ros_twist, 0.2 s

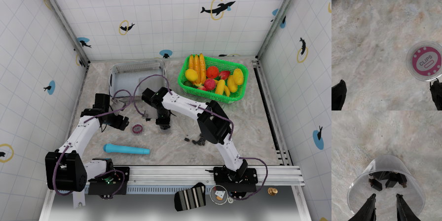R 252 34 76, 1 1 -100, 100 -7 1, 22. L 255 264 98, 37 -17 -91, -41 -91 0, 92. Camera -176 -29 971, 48 5 -87, 2 -100 -5

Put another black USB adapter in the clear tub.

right_twist: {linear: {x: -0.099, y: -0.154, z: 0.051}, angular: {x: 0.22, y: -0.05, z: -0.47}}
right_gripper: {position: 0.022}
left_twist: {linear: {x: 0.000, y: 0.000, z: 0.000}, angular: {x: 0.00, y: 0.00, z: 0.00}}
left_gripper: {position: 0.092}
